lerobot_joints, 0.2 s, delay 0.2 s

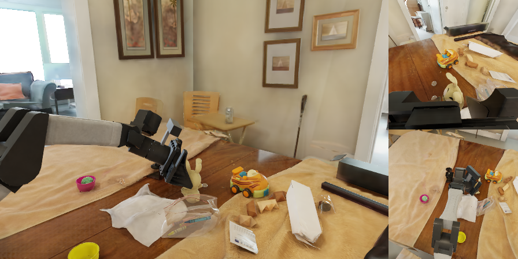R joints 16 147 130 -21 40 26, 640 87 68, 76 -44 -48, -50 -87 1, 66. Camera 202 -449 424, 63 72 -28, 75 -66 0
{"j1.pos": 16.1, "j2.pos": 147.2, "j3.pos": 129.6, "j4.pos": -20.7, "j5.pos": 39.6, "j6.pos": 25.8, "grip.pos": 89}

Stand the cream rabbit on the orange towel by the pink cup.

{"j1.pos": 15.4, "j2.pos": 147.7, "j3.pos": 131.7, "j4.pos": -20.3, "j5.pos": 38.5, "j6.pos": 24.7, "grip.pos": 89}
